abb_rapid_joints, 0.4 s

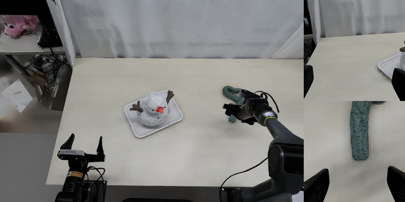R joints -3 99 -57 -5 38 25, 350 -334 95, 25 -8 -97, -40 -91 -3, 73. L joints -2 0 -2 -1 20 4, 178 301 205, 97 0 -23, -2 -100 -9, 100. Camera -44 40 958, 47 2 -88, 4 -100 0
T_ROB_R: MoveAbsJ [-2.6,99.1,-56.5,-5.3,37.9,24.7], vmax, fine, tool0;
T_ROB_R: g_MoveTo 73.2;
T_ROB_L: MoveAbsJ [-2.0,0.4,-1.6,-0.7,19.6,4.5], vmax, fine, tool0;
T_ROB_L: g_MoveTo 99.8;

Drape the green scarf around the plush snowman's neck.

T_ROB_R: MoveAbsJ [-3.1,105.3,-60.9,-6.5,39.5,26.8], vmax, fine, tool0;
T_ROB_R: g_MoveTo 72.8;
